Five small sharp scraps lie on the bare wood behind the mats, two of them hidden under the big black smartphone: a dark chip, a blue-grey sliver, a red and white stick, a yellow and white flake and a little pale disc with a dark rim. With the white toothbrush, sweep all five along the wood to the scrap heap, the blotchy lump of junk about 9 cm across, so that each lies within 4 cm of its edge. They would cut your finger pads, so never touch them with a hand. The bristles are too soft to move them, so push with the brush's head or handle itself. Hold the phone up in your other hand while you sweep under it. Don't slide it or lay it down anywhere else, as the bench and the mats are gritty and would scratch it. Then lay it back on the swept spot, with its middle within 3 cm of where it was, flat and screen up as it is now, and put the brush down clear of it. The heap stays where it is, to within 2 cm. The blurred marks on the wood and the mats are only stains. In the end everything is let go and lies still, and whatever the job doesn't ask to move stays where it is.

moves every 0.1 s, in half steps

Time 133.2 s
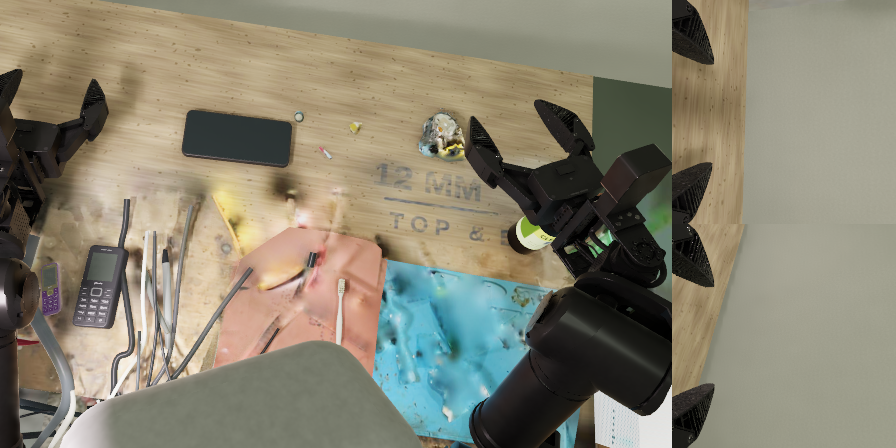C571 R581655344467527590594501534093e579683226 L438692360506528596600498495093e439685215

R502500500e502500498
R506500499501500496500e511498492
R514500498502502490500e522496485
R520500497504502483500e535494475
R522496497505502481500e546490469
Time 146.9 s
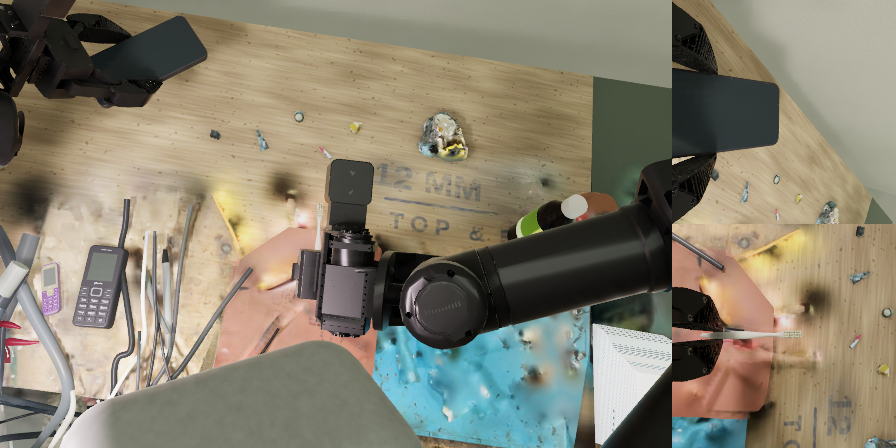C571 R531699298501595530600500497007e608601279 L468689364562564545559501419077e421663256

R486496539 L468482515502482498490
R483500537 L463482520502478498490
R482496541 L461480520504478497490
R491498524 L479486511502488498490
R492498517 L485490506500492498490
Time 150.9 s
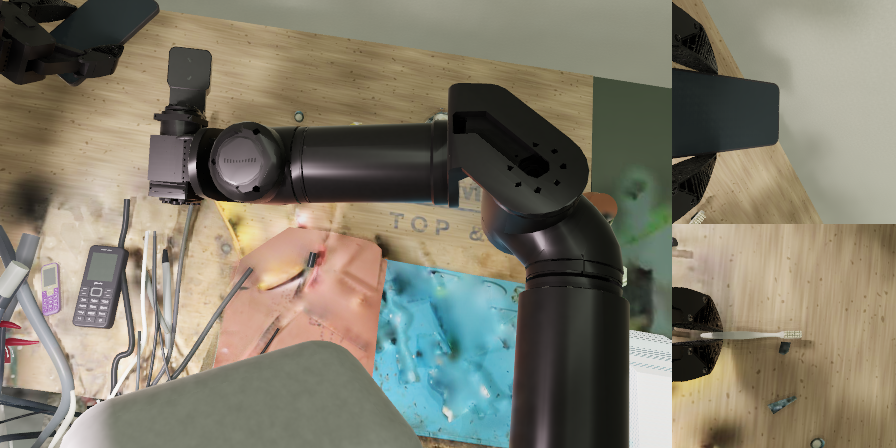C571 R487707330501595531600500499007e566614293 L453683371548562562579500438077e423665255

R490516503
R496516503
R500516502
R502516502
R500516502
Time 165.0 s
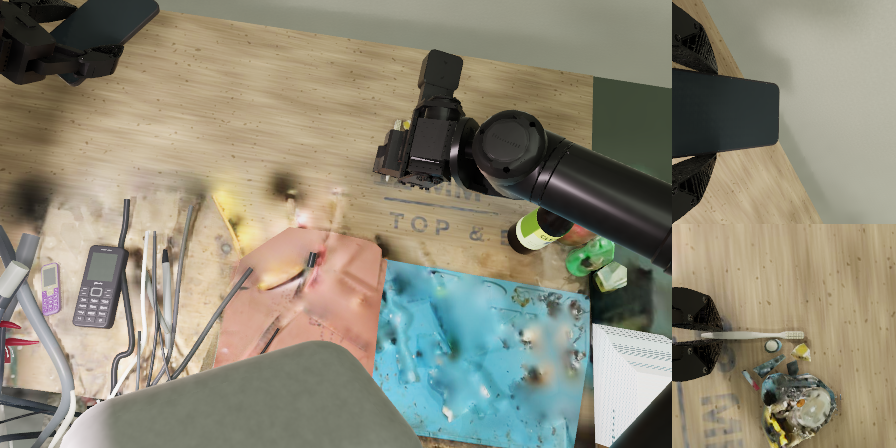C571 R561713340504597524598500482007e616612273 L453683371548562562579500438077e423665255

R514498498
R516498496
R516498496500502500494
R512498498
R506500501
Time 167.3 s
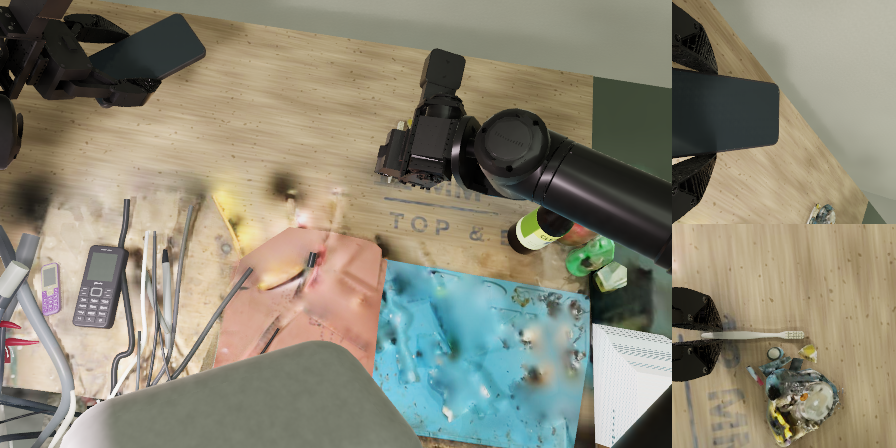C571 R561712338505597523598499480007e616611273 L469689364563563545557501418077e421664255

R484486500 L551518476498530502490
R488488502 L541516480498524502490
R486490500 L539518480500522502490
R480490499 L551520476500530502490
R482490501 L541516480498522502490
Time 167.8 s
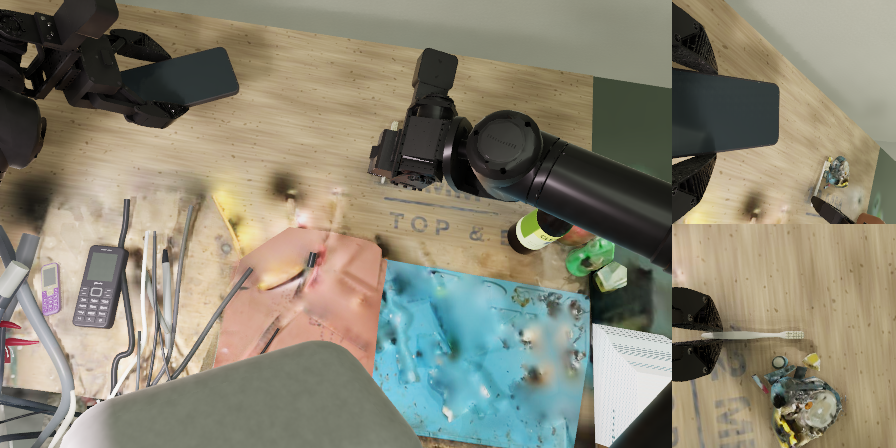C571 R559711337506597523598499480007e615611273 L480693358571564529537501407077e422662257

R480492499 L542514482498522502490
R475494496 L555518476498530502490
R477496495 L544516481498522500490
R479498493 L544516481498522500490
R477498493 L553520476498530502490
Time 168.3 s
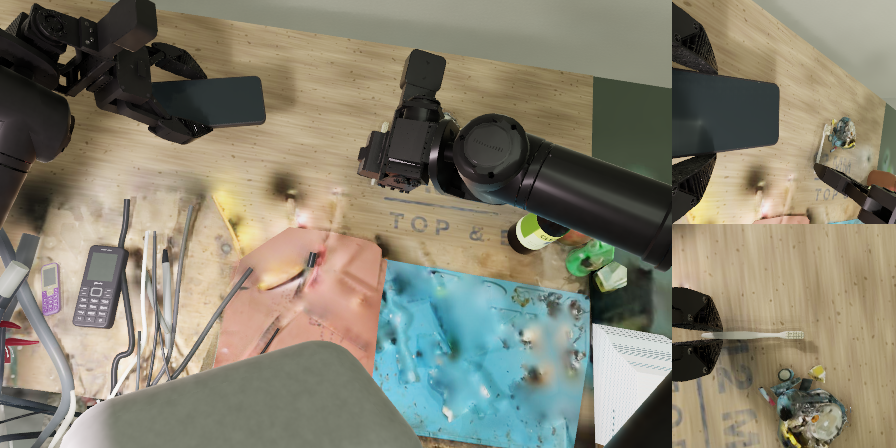C571 R554710336506597524598499480007e614611275 L493698352574566511514500401077e426660261

R477498493 L545516479500524502490
R485504496 L532528485500518502490
R488506498 L528542486498516502490
R490506500 L530544485498514500490
R492504501 L523530491498510500490
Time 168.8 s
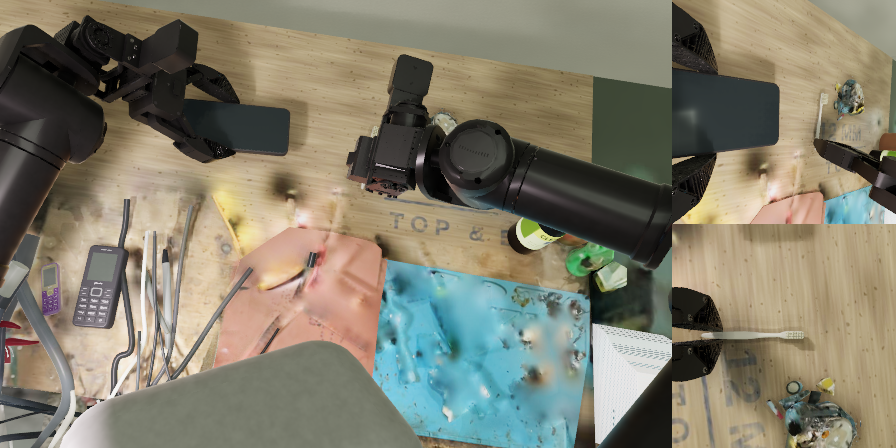C571 R550712335505597524598500480007e612612276 L501707348574567499498500400077e431659265

R494504501 L510526497
R496504503 L504524499
R498504502 L500524502
L500522500e497492505
R498502502 L502518500e495492505
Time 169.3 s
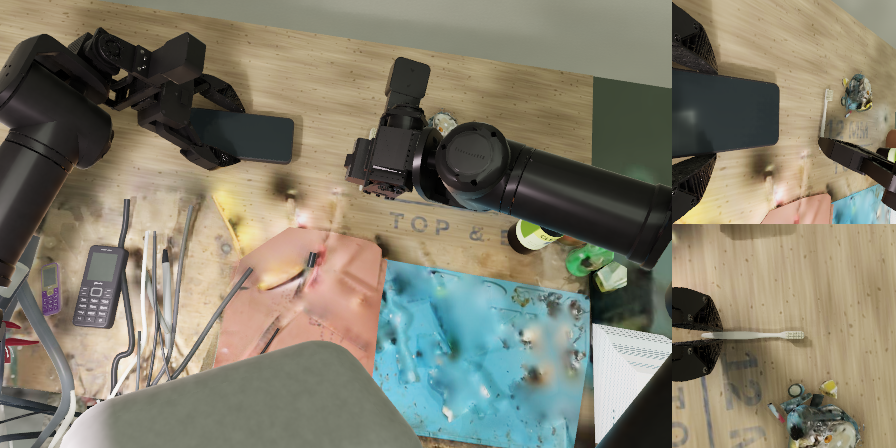C571 R550713335505597524598500480007e612613276 L503712347575566497497500400077e433659266

L496516501500502502490
R498502502 L498512500
L500512502
R498502502 L502508502
L502504500
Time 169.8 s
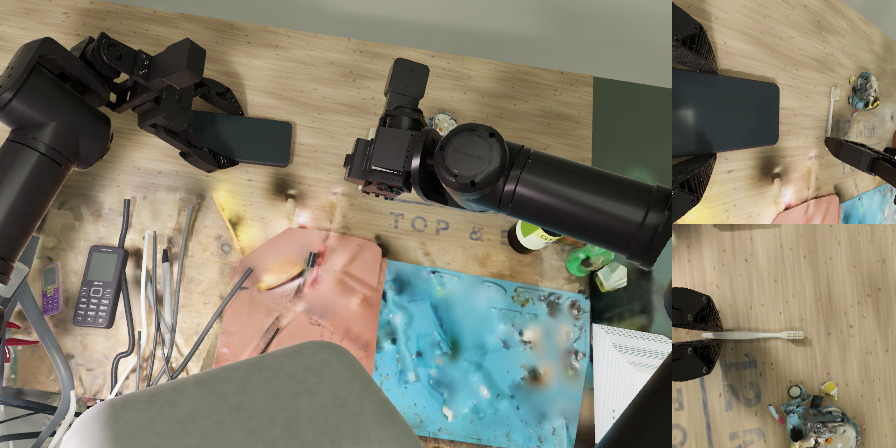C571 R550713335505597524598500480007e612613276 L502715348574567497496500400077e433658266

L500504500
L500504500
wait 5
R500500502500500502524 L498502498500500500517
R500500502500500502524 L498502498500500500517
R500502500500500500520 L500502498500500500514
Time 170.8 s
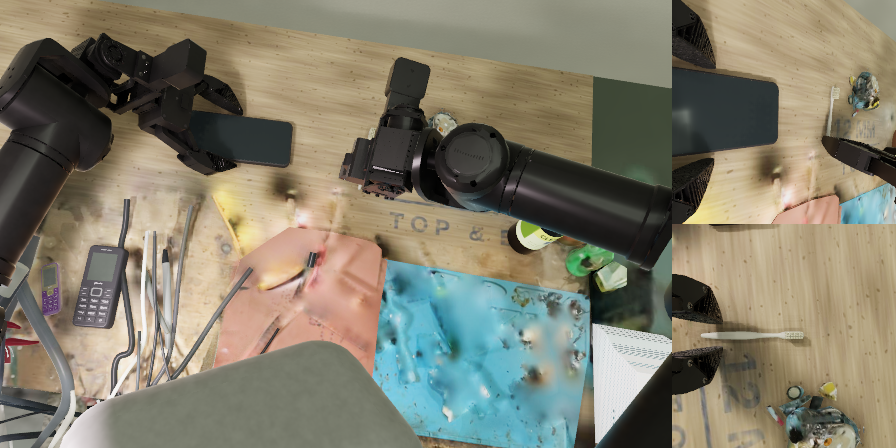C571 R550713335504597524598500480025e612613276 L503715348574567497496500400089e433658266

R500500500500500500508 L500500500500500500506
hold
hold
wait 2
R500486500 L498486500
R500470500 L498470500
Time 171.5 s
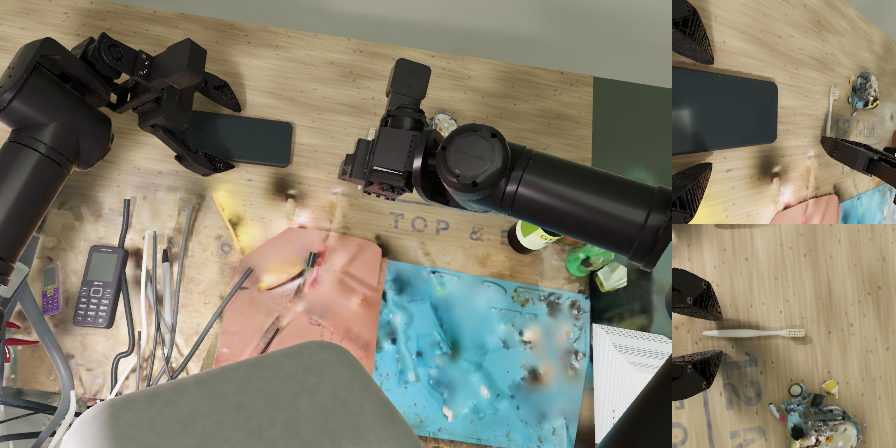C571 R550712334505597523598500480030e613613276 L503714347574567497496500400093e432658266

R494444485 L490446501
R492426471 L482430503
R487426451 L470428504
R483432442 L466434503
R484450446 L468452505
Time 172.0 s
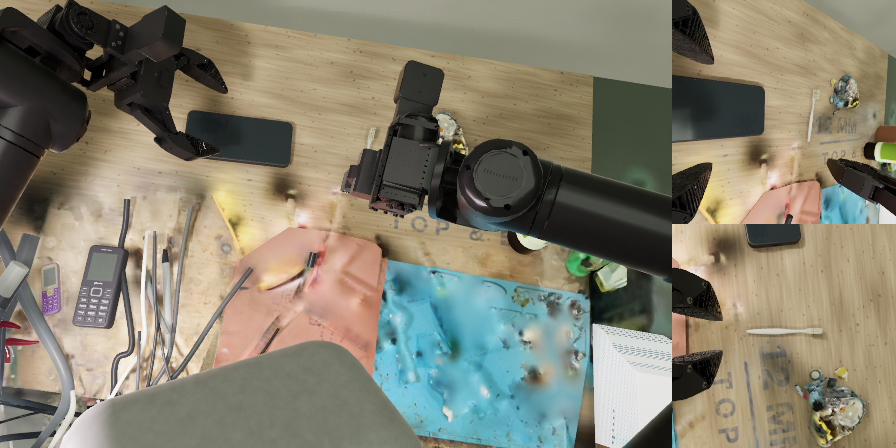C571 R549698323505597523598500480030e618608270 L497699347574567497496500400093e427656266

R488464459 L476464504
R493480481 L488482500
R495490497 L496492501
R499494504
R499494504
R499494504
R499494504
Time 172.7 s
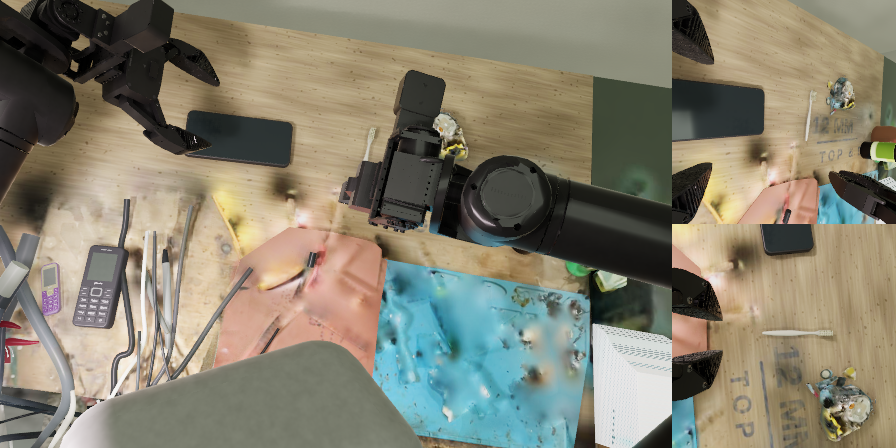C571 R547695319505597524598500480030e620607269 L495696347574567497496500400093e425655266

R499494504
R498496502
hold
hold
hold
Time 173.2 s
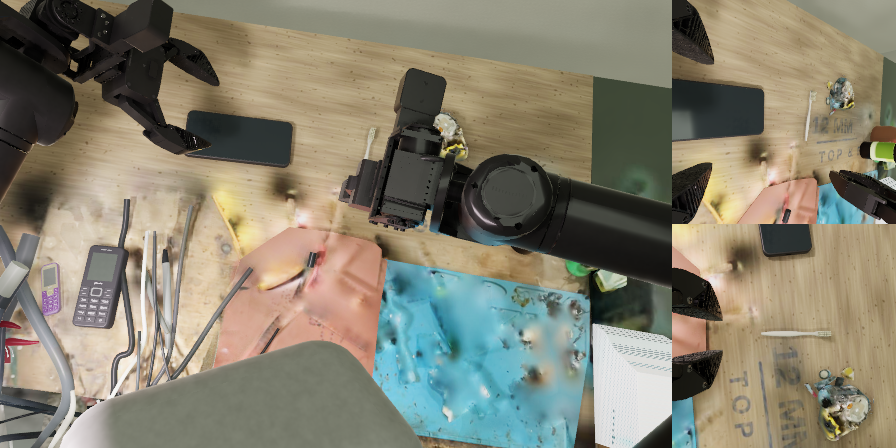C571 R547694319505597524598500480030e620607269 L495696347574567497496500400093e425655266

hold
hold
hold
hold
hold
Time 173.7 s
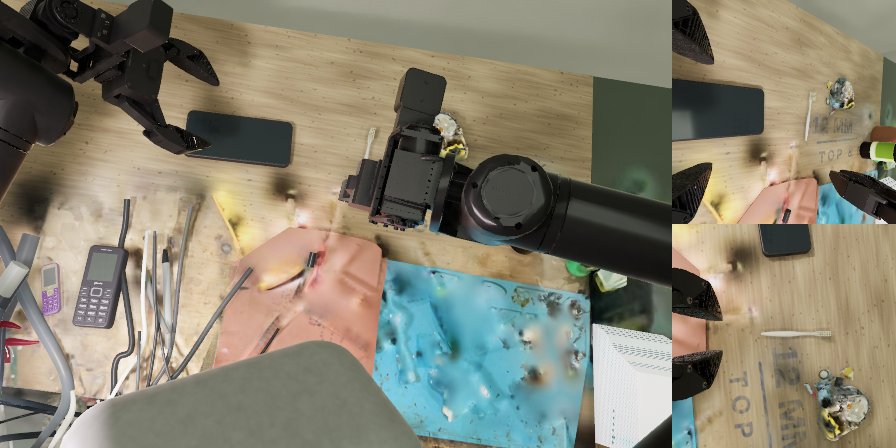C571 R547694319504597524598500480030e620607269 L495696347574567497496500400093e425655266

hold
hold
hold
hold
hold
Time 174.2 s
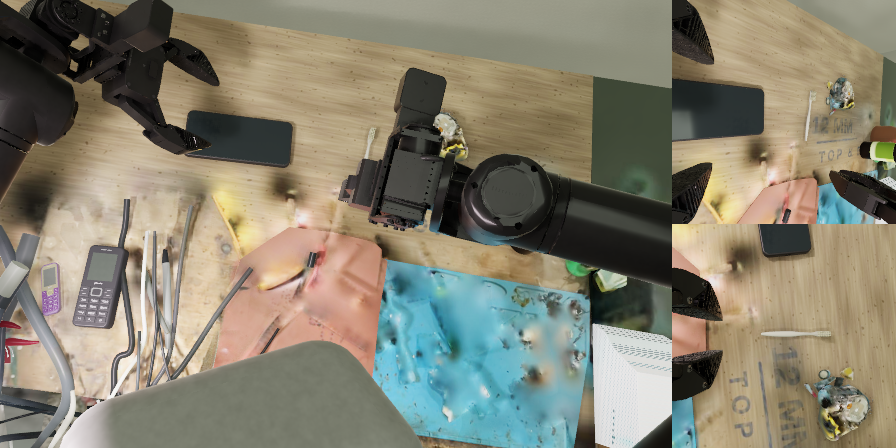C571 R547694319504597524598500480030e620607269 L495696347574567497496500400093e425655266

done
